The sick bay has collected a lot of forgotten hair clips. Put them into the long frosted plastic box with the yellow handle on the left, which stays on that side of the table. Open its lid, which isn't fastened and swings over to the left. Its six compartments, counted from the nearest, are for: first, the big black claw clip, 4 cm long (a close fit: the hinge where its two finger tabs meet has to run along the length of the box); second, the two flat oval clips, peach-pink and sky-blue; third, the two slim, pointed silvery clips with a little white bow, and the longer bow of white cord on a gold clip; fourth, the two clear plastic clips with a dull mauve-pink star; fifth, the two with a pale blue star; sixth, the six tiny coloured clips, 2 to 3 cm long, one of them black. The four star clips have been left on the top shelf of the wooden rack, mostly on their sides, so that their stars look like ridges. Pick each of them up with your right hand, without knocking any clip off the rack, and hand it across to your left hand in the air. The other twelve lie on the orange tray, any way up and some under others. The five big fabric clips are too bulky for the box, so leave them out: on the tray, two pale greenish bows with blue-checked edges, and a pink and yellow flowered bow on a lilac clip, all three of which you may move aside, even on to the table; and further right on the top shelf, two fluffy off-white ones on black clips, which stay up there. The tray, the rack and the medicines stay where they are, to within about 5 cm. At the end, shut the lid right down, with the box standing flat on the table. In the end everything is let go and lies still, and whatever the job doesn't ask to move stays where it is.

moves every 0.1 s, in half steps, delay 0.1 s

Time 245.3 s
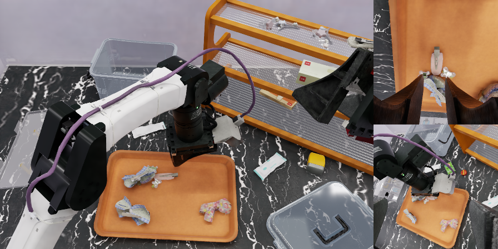C550 R551596348458523588583549527093 L496673367508600500511499401023

L508546499500508498500
L508540499502508496500
L506540500502506496500
L504538502502506496500
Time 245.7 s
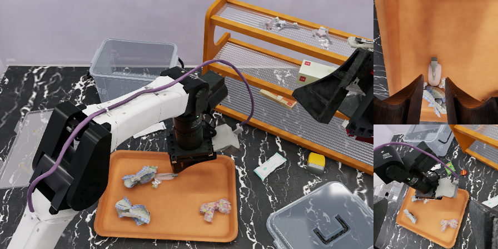C550 R551596348458523588583549527093 L496678367508600500511499401023

L506530504502506496500
L506524504502506496500
L504518502502506498500
L502516500500506498500
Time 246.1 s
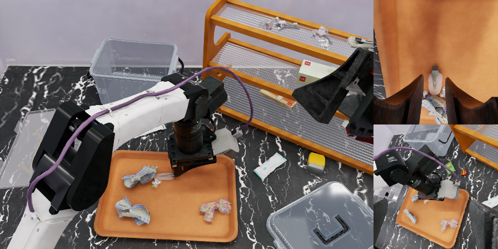C550 R551596348458523588583549527093 L496681368509600501511500401023

L502520498498506498500
L502524498498506498500
L500528496498506500500
L500530496498506500500
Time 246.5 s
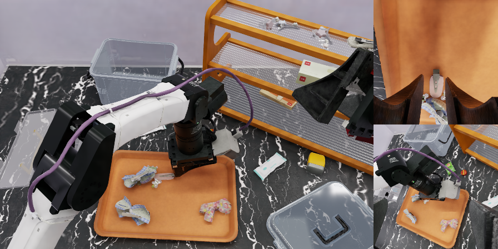C550 R551596348458523588583549527093 L497682368509600501511500401023

L500524496498506500500
L500520496500506498500
L500514496500506498494
L500512496500506498494
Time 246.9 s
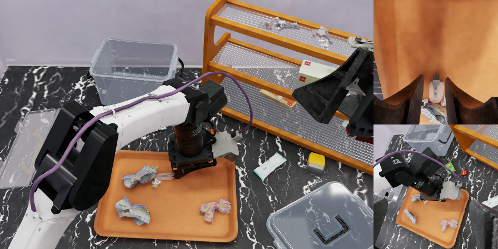C550 R551596348458523588583549527093 L496684368508600500511500401023

L502506498500506498489
L502506500500506498490
L500506500500506498491
L500506502500504498492
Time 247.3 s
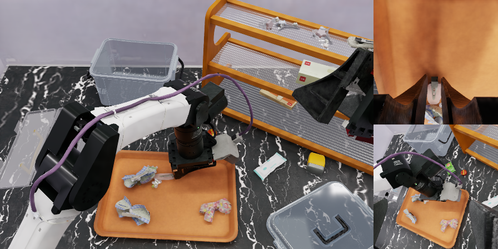C550 R551596348458523588583549527093 L497684367508600500510499400014

L502506502500504498495
L502506500500502498495
L502506500500502498504
L502506500
